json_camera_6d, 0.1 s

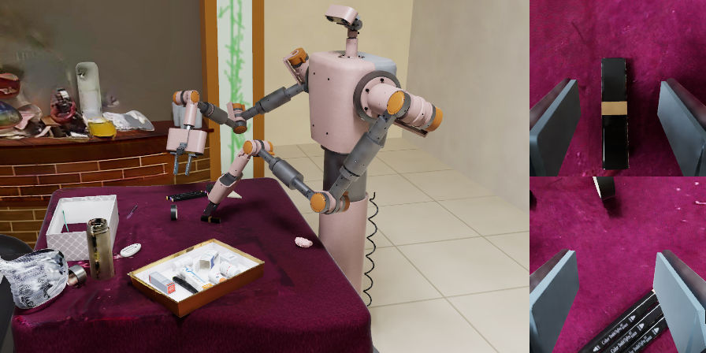R -311 -18 2150, -14 98 -13, -96 -10 24, 40. L -192 117 2043, -49 73 47, 36 -32 88, 43. Camera 857, 0 -94 -34
{"right": {"position": [-0.311, -0.018, 2.150], "rotation": [-0.226, -0.163, -0.960, -0.965, -0.100, 0.244], "gripper": 0.040}, "left": {"position": [-0.192, 0.117, 2.043], "rotation": [-0.794, -0.599, 0.106, 0.360, -0.322, 0.875], "gripper": 0.043}}

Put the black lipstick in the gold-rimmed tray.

{"right": {"position": [-0.311, -0.018, 2.150], "rotation": [-0.225, -0.163, -0.960, -0.965, -0.100, 0.243], "gripper": 0.040}, "left": {"position": [-0.192, 0.136, 2.050], "rotation": [-0.796, -0.596, 0.109, 0.359, -0.319, 0.877], "gripper": 0.043}}
